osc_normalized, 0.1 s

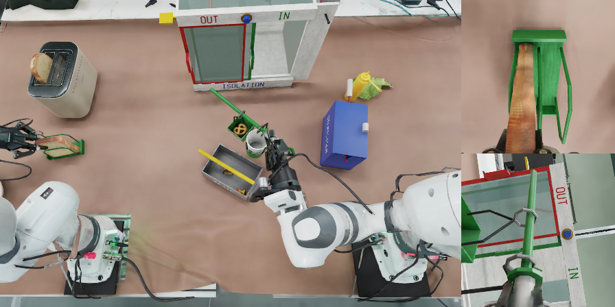R 258 -73 309, 98 20 -5, 8 -17 98, 18. L 317 722 118, 11 -57 -82, 98 19 0, 19. Camera -50 34 1037, 33 1 -94, -1 -100 -1

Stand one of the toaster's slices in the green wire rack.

[0.000, 0.000, 0.000, 0.000, 0.000, 0.000, 1.00, 0.000, 0.000, 0.000, 0.000, 0.000, 0.000, 0.41]
